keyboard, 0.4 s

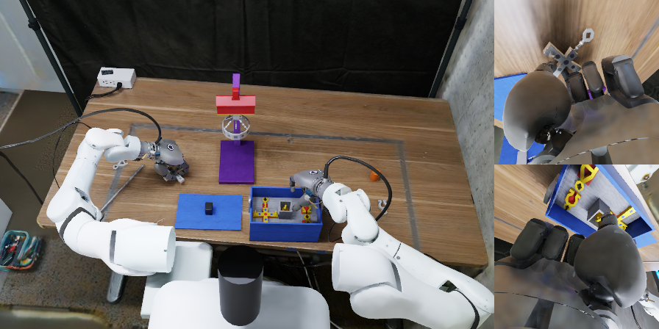R 158 1132 698, -35 94 2, -3 1 -100, 52, tips 6 -129 241, 10 -196 245, 17 -136 140, 37 -141 133, 51 -143 120. L -232 1265 874, 1 100 -1, 73 0 69, 13, tips -33 151 235, -32 171 235, -8 145 143, 13 145 141, 30 153 122. Camera 1292, 1 81 59, 100 -1 0

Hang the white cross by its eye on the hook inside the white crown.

L> r9 x13
